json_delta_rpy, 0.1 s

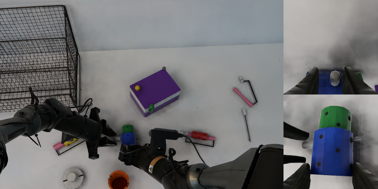R 260 10 31, 57 49 -66, 8 -83 -55, 43. L 292 67 30, -1 -58 -82, 100 0 -1, 23. Camera 10 -6 783, 49 -3 -87, -6 -100 0

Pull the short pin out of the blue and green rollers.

{"right": {"rotation": {"roll": 0.0, "pitch": 0.0, "yaw": -0.1}, "grip": 0.34}, "left": {"grip": 0.22}}
